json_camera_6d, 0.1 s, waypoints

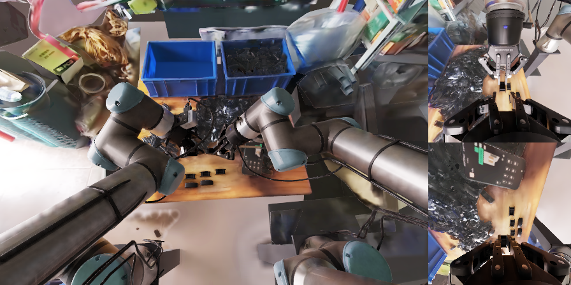R 11 29 704, -48 42 77, 3 89 -46, 18. L -48 14 673, 51 38 77, 3 89 -46, 38. Camera 768, 2 -46 -89
{"right": {"position": [0.011, 0.029, 0.704], "rotation": [0.875, 0.197, 0.442, 0.033, 0.887, -0.460], "gripper": 0.018}, "left": {"position": [-0.048, 0.014, 0.673], "rotation": [0.859, -0.260, -0.441, 0.034, 0.889, -0.457], "gripper": 0.038}}

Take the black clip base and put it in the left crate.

{"right": {"position": [0.010, 0.028, 0.704], "rotation": [0.878, 0.200, 0.435, 0.025, 0.888, -0.459], "gripper": 0.000}, "left": {"position": [-0.035, 0.025, 0.696], "rotation": [0.860, -0.260, -0.439, 0.033, 0.887, -0.461], "gripper": 0.038}}
